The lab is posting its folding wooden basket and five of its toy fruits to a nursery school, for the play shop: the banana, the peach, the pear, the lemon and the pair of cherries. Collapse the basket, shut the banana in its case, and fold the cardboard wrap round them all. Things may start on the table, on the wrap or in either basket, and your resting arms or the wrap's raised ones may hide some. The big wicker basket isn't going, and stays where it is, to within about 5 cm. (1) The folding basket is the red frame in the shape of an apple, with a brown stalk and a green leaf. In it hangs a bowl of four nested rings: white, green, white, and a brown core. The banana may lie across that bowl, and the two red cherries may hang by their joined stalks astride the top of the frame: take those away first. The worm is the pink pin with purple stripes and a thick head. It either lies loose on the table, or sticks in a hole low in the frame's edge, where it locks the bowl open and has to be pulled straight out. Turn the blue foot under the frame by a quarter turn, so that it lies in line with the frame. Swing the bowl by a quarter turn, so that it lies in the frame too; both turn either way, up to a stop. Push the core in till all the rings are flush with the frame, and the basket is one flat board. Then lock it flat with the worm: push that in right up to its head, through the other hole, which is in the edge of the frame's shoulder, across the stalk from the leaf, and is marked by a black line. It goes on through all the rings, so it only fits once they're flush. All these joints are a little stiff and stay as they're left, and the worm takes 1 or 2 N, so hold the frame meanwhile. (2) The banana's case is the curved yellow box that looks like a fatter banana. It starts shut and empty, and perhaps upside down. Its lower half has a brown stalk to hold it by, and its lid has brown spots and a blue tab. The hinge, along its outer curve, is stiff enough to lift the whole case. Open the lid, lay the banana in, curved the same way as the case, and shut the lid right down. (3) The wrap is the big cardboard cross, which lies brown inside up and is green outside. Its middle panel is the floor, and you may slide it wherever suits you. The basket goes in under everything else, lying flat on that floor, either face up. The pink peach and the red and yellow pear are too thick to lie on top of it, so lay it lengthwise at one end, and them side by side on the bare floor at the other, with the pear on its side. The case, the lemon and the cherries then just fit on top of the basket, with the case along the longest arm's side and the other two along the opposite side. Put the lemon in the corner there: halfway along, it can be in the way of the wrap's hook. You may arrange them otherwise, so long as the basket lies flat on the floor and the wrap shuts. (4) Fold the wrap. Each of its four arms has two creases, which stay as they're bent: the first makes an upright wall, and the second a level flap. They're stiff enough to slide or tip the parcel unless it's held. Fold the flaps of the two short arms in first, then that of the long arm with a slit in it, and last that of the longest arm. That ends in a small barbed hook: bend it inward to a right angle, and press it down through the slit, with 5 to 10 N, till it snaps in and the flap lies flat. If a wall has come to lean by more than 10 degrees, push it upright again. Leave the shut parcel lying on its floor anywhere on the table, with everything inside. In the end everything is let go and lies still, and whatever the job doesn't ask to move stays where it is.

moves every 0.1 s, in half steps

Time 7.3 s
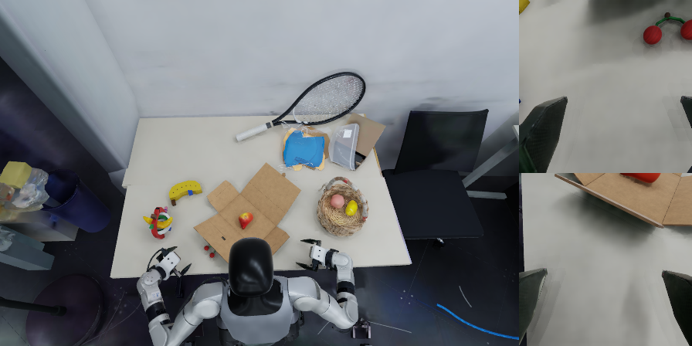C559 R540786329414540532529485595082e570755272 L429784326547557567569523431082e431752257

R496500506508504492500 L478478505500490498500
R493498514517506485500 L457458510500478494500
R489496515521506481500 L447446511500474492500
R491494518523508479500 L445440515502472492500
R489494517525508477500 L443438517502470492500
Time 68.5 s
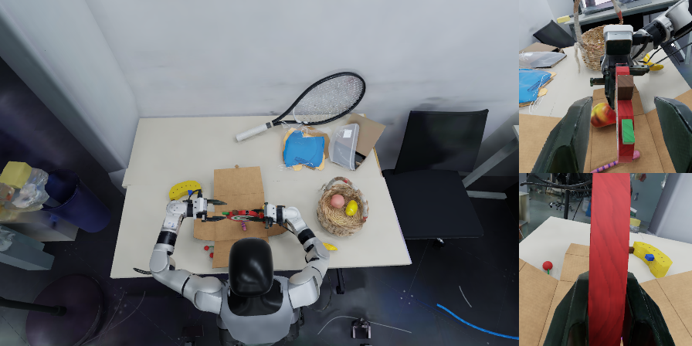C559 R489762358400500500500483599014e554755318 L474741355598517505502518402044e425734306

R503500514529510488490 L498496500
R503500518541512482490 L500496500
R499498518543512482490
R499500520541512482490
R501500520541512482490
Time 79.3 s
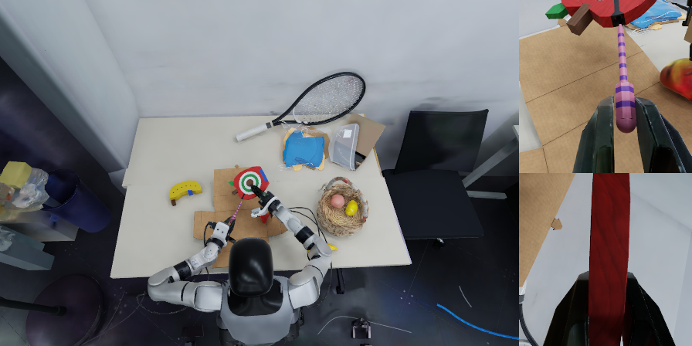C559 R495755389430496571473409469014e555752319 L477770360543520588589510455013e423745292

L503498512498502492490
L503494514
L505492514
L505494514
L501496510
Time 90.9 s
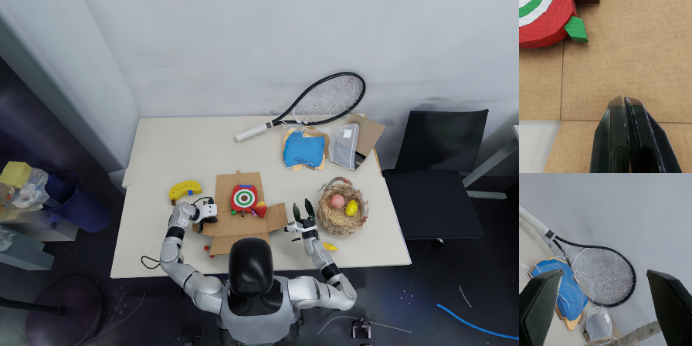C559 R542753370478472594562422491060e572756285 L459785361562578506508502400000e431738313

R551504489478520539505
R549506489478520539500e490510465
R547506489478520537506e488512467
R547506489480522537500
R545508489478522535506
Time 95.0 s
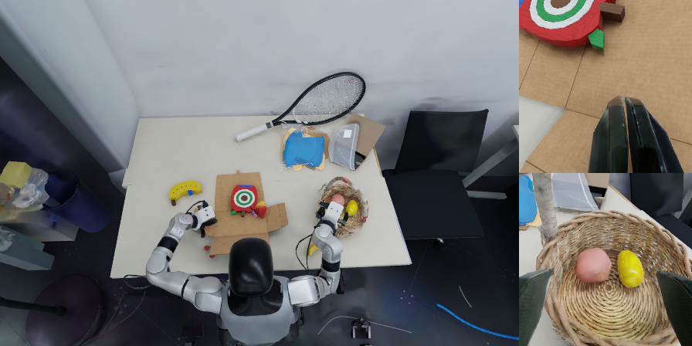C559 R577756365550538578585495448073e562763298 L460779360563570532537509408001e423732302

L538474496507462482508
L540476496505460482509
L542480498503460484510
L540486498499460486506
L538492502497460488508
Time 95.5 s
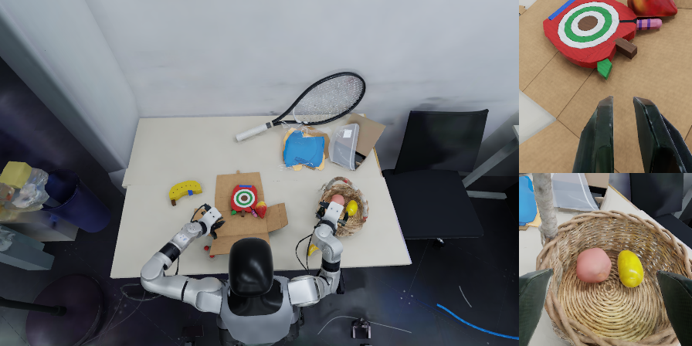C559 R577756365550538578585495448073e562763298 L468775360557562554565506424014e422730298

L536496504495462490506
L536500506494464492508
L534502506492466494505
L531504510492466496507
L529506512492466498505e518540531
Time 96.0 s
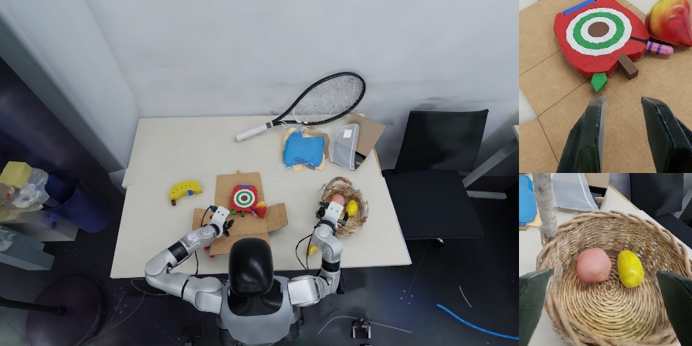C559 R577756365550538578585495448073e562763298 L475775362543563565584499446026e424733302

L529510516490464499506e526546538
L527510520490464499500
L523512523490464501500
L517514525490466503500
L513516521490470503500
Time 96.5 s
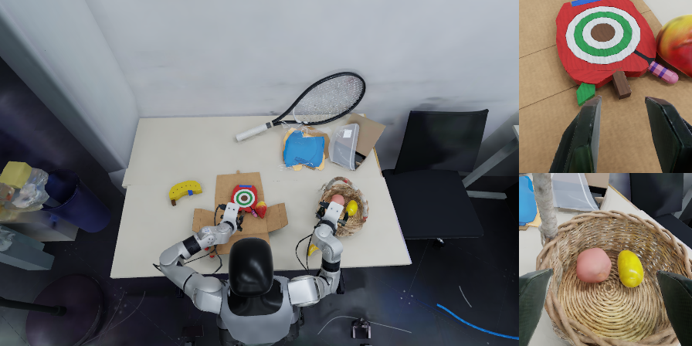C559 R577756365550538578585495448073e562763298 L482778366525568569595496469030e431742311

L507516516492476504500
L505514514494482504500e529530516
L505510514496486504500e529530512
L507504514496486502500
L503500516498486502500
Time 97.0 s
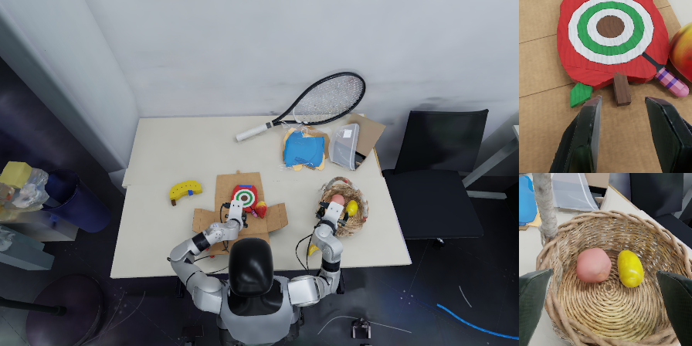C559 R577756365550538578585495448073e562763298 L484781369514572567598497482030e437748315

L507504514498486502500
L507502512500490500500
L506500506e516518501
Le510516497
L502494502
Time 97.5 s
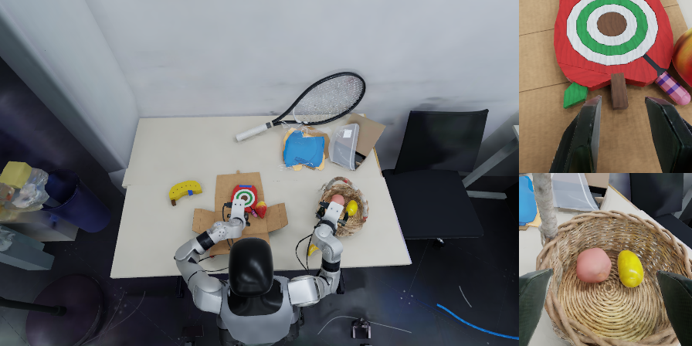C559 R577756365550538578585495448073e562763298 L485783370511574566599497487030e441750316

L500490506
L504494502
L504496502
hold
hold
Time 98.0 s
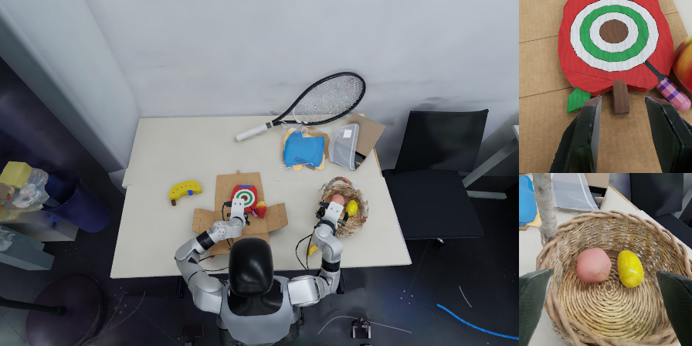C559 R577756365550538578585495448073e562763298 L484782371510573568599498488030e441750317

hold
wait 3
L500514502492500502500
L502528504486498505500
L500538506482498505500
L500544502480498505500e528516508
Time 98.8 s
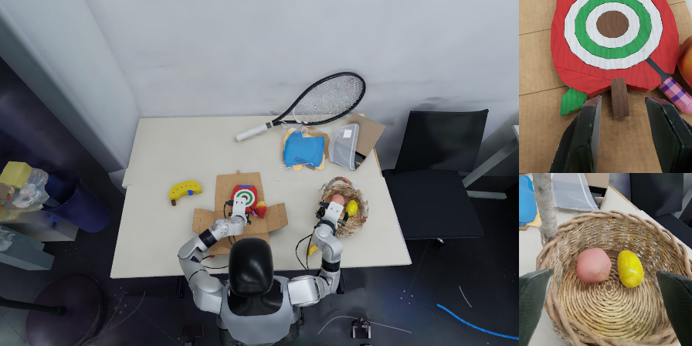C559 R577756365550538578585495448073e562763298 L485786372509578563599499488030e443751318

L496538502486498505500e524522501
L496526504494498504500
L490510507
L496504504
hold
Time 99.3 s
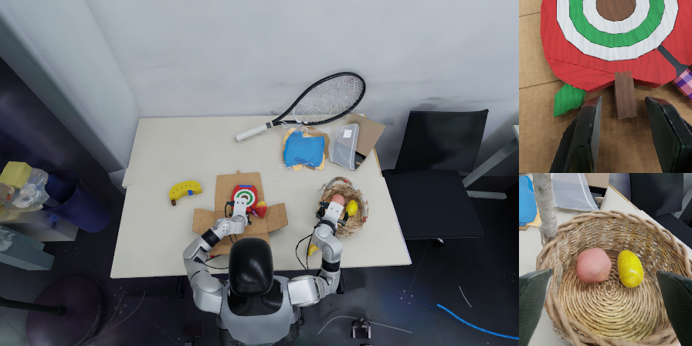C559 R577756365550538578585495448073e562763298 L485790372507580559599500489030e446753318

hold
L500502500500500500470
L500502500500500500470
L500502500500500500484
L500502500498500500488
